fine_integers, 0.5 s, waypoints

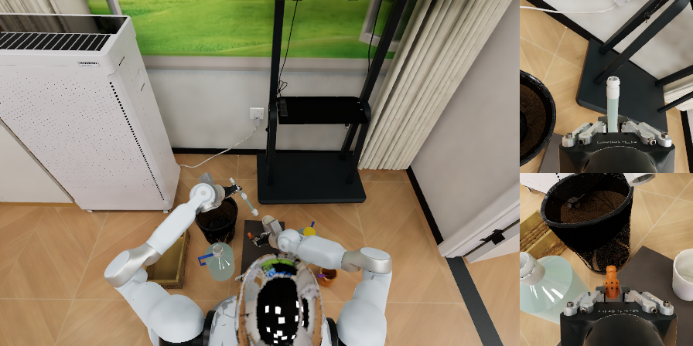R 515 65 241, 35 55 -75, 65 -72 -22, 21. L 654 134 475, 61 -41 -68, 15 -78 61, 15. Camera -104 36 1549, 63 0 -78, 4 -100 2
51544,6451,24102,-24526,-8340,-7569,2136,65414,13358,47466,24068,4627,7572,1475

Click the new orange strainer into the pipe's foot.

54832,2561,32753,-17896,-8852,-8282,885,65356,13262,47435,24071,4602,7577,0
